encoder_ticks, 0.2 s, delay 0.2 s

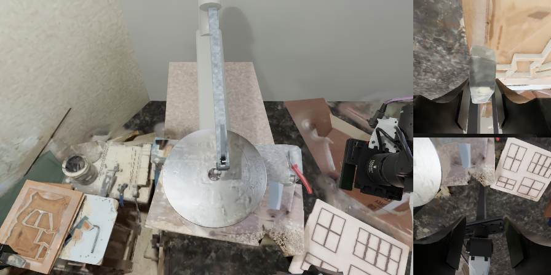R joints -19 72 82 -80 -1 -3, 210 -381 615, 35 -9 -93, -26 -97 0, 58. L joints 70 161 88 -18 0 -5, 125 641 125, 0 -3 -100, 97 -25 1, 35. Camera 51 -49 1184, 45 -2 -89, -4 -100 1
1834,2863,2986,1142,2033,2009,58,2842,3882,3044,1840,2053,1986,35

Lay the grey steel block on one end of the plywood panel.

1834,2863,2986,1142,2033,2009,58,2849,3950,3076,1887,2051,2002,0
